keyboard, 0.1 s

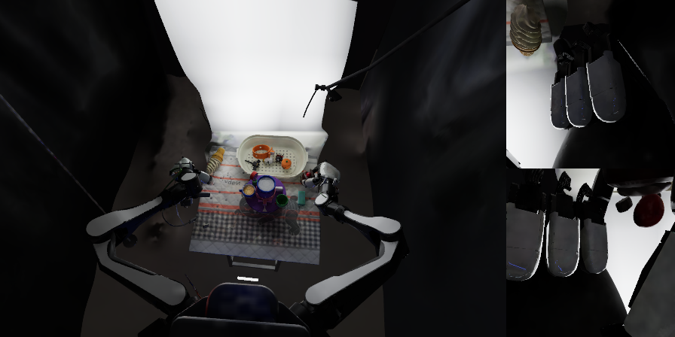R 254 1119 632, -67 50 55, -64 0 -77, 49, tips 34 108 73, 37 33 79, 22 74 7, 37 72 -7, 50 71 -23. L -196 1050 588, 58 73 37, -74 27 62, 78, tips 20 -123 81, 20 -19 83, 19 -76 9, 34 -74 0, 49 -77 -18. Camera 1162, 1 86 52, 100 -1 0

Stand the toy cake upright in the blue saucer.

R> a2 r7 x49 L> x3
